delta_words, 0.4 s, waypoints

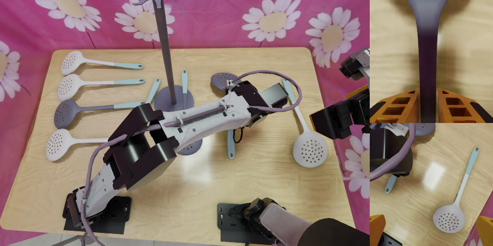R 300 357 162, -22 89 40, 89 2 46, 94. L 136 586 238, -1 93 37, 100 1 1, 15. Camera 614, -3 94 34, 100 3 0

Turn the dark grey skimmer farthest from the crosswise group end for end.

R right 0 tipaway 0 L left 1 tipaway 0 open 33
